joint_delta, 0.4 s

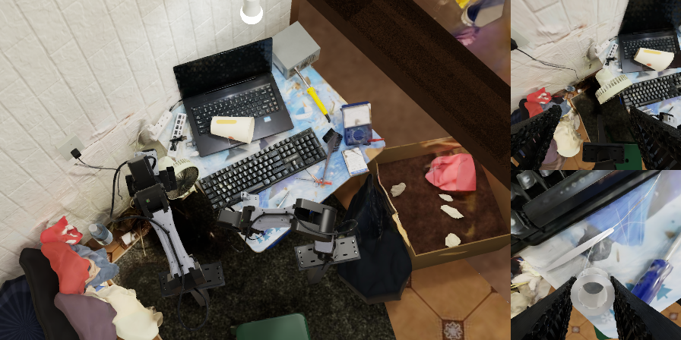R joints 67 97 50 -38 17 79, 157 8 403, 30 -5 -95, -23 -97 -2, 47. L joints 13 72 95 -80 6 10, 269 275 710, 53 2 -85, 1 -100 -2, 93. Camera -355 84 2518, 31 -6 -95, -19 -98 0

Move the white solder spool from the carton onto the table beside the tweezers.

R506500486496523510493 L500500500500500500501
